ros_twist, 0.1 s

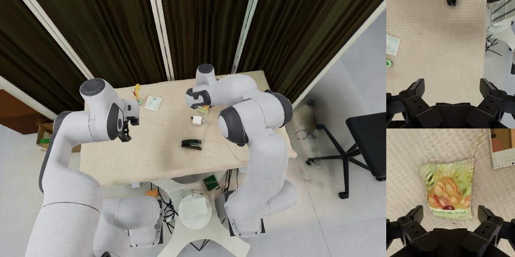R 581 -108 49, 0 1 -100, -44 -90 0, 85. L 338 248 320, 4 0 -100, -100 -1 -4, 85. Camera -22 -8 1104, 39 -2 -92, -9 -100 -1

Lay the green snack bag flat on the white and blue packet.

right_twist: {linear: {x: 0.016, y: 0.009, z: -0.024}, angular: {x: 0.01, y: 0.00, z: 0.02}}
right_gripper: {position: 0.085}
left_twist: {linear: {x: 0.000, y: 0.000, z: 0.000}, angular: {x: 0.00, y: 0.00, z: 0.00}}
left_gripper: {position: 0.085}
